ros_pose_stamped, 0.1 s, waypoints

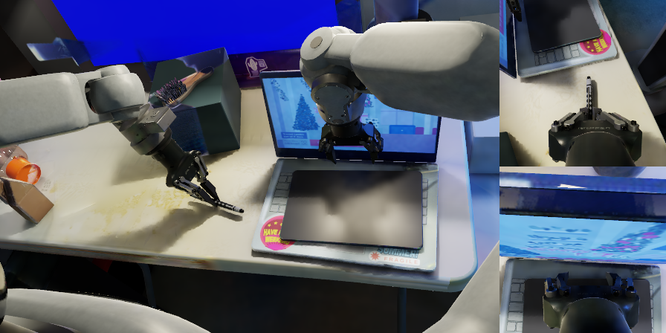R 548 -112 38, 22 0 -98, 0 -100 0, 70. L 451 164 19, -12 -39 -91, -96 28 0, 11. Camera -9 -215 690, 60 35 -72, 23 -94 -27
right_pose: {position: {x: 0.5484, y: -0.1125, z: 0.0381}, orientation: {x: 0.994, y: 0.001, z: 0.111, w: 0.000}}
right_gripper: {position: 0.0699}
left_pose: {position: {x: 0.4508, y: 0.1644, z: 0.0193}, orientation: {x: 0.587, y: -0.782, z: 0.125, w: 0.169}}
left_gripper: {position: 0.0109}

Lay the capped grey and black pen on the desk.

right_pose: {position: {x: 0.5487, y: -0.1112, z: 0.0387}, orientation: {x: 0.994, y: 0.002, z: 0.112, w: 0.000}}
right_gripper: {position: 0.0696}
left_pose: {position: {x: 0.4510, y: 0.1656, z: 0.0143}, orientation: {x: 0.586, y: -0.783, z: 0.124, w: 0.168}}
left_gripper: {position: 0.0000}
